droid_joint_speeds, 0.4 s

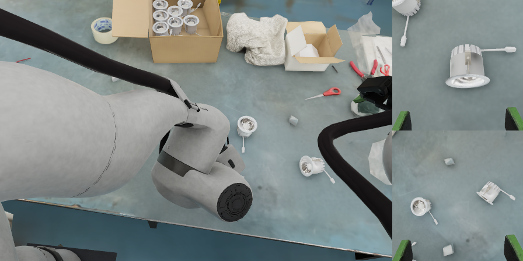R joints -3 -64 -6 -161 -4 126 35, 344 -362 393, 47 -2 -88, -56 -78 -28, 86. L joints -56 1 -1 -149 61 138 -108, 321 -3 112, 54 24 -81, 10 -97 -23, 85. Camera 4 0 848, 49 -1 -87, 9 -99 7

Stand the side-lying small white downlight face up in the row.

[0.00, 0.00, 0.00, 0.00, 0.00, 0.00, 0.00, 0.00, -0.09, 0.01, 0.07, 0.01, -0.01, -0.01, 0.00, 0.00]
